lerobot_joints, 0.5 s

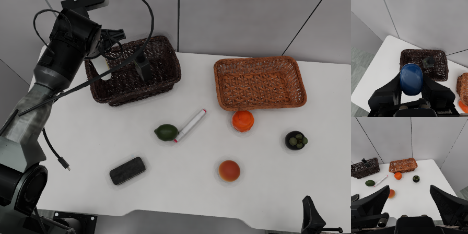R joints 1 1 -28 -1 59 7, 117 -302 280, 88 3 -48, -1 -100 -9, 100. L joints -15 104 -103 21 71 -46, 444 263 298, 45 23 -86, 45 -89 -1, 34. Camera 69 21 855, 35 3 -94, 9 -100 0
{"right_j1.pos": 1.5, "right_j2.pos": 0.7, "right_j3.pos": -28.4, "right_j4.pos": -1.5, "right_j5.pos": 59.4, "right_j6.pos": 7.4, "right_grip.pos": 100, "left_j1.pos": -15.3, "left_j2.pos": 104.4, "left_j3.pos": -102.6, "left_j4.pos": 20.9, "left_j5.pos": 71.1, "left_j6.pos": -45.5, "left_grip.pos": 34}

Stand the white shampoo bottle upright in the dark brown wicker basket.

{"right_j1.pos": 1.5, "right_j2.pos": 0.7, "right_j3.pos": -28.4, "right_j4.pos": -1.5, "right_j5.pos": 59.4, "right_j6.pos": 7.4, "right_grip.pos": 100, "left_j1.pos": -12.7, "left_j2.pos": 116.4, "left_j3.pos": -95.4, "left_j4.pos": 20.6, "left_j5.pos": 49.7, "left_j6.pos": -43.1, "left_grip.pos": 0}
